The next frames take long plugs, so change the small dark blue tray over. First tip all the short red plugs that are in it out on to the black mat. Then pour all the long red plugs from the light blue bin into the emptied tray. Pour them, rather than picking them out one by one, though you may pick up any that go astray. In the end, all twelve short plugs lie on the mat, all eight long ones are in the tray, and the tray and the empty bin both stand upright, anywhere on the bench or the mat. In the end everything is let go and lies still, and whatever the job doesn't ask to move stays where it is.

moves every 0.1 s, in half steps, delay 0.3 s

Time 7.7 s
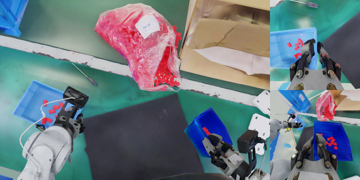C576 R550722267431523569564563543003e596673152 L457748291513584552589513456005e426697182

R472502486477496529499
R474502488479496529499
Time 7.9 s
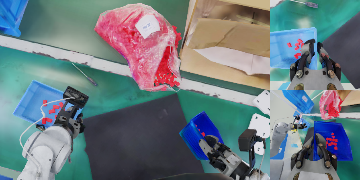C576 R548721266429521567558571540003e599673153 L457748291513584552589513456005e426697182

R474504488477496531499
R473508490477496531499
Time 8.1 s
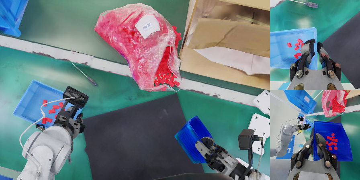C576 R545721265426518564549581534003e601673155 L457748291513584552589513456005e426697182

R473512490477496529499
R475510490475498529499
